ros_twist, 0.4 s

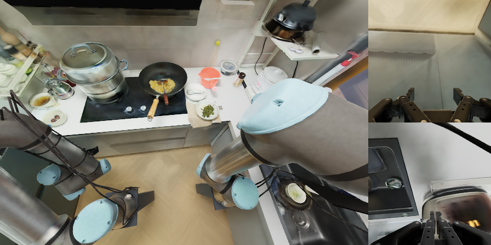R 354 -632 156, 4 -72 -69, 100 -2 8, 5. L 368 544 -83, 61 2 -79, -3 100 -1, 77. Camera 67 -3 773, 45 -12 -89, -14 -99 7

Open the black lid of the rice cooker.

right_twist: {linear: {x: 0.090, y: -0.047, z: 0.041}, angular: {x: -0.25, y: 0.08, z: 0.10}}
right_gripper: {position: 0.000}
left_twist: {linear: {x: 0.000, y: 0.000, z: 0.000}, angular: {x: 0.00, y: 0.00, z: 0.00}}
left_gripper: {position: 0.078}
